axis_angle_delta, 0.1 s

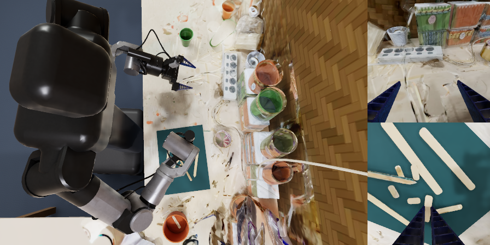R 312 -109 16, 0 0 -100, -70 72 0, 12. L 334 228 84, 95 -12 -30, -12 -99 3, 103. Camera 309 -190 1102, -1 19 -98, 100 4 0

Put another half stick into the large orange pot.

right position: 0.0 0.0 1.4; rotation: 0.50 0.02 -0.87 0.1; gripper: 0.0
